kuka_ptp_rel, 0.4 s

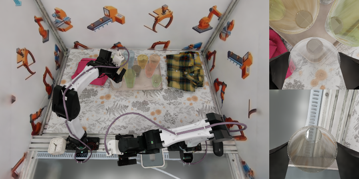R joints 99 81 59 -28 0 0, -55 44 128, -10 62 -77, 99 16 0, 83. L joints -21 105 85 -34 14 20, 418 119 127, 45 -44 -78, -69 -72 0, 95. Camera -137 -6 946, 48 0 -88, 1 -100 0

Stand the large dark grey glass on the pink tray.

R: PTP_REL {A1 -2.67, A2 0.24, A3 10.38, A4 -10.27, A5 -1.12, A6 -1.55}
R: GRIP(41.2)
L: PTP_REL {A1 -0.05, A2 -0.38, A3 4.43, A4 -4.85, A5 -0.09, A6 -0.08}
L: GRIP(95.4)
